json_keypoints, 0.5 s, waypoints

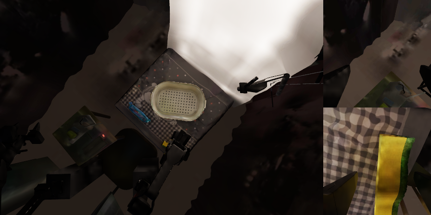R 210 -406 64, 0 0 -100, -89 46 0, 69. L 347 244 272, 76 -2 -65, -2 -100 0, 86. Camera 308 -357 1119, 12 0 -99, -3 -100 0
{"right": {"points": [210.1, -406.5, 183.7, 249.3, -427.0, 63.5, 170.3, -385.6, 63.8]}, "left": {"points": [255.3, 246.7, 350.2, 345.2, 191.3, 272.4, 347.8, 297.2, 272.1]}}

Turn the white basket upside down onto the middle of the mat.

{"right": {"points": [209.4, -405.9, 227.9, 249.7, -426.9, 107.6, 167.8, -383.8, 108.2]}, "left": {"points": [255.3, 246.8, 350.1, 345.1, 191.3, 272.3, 347.9, 297.2, 272.0]}}
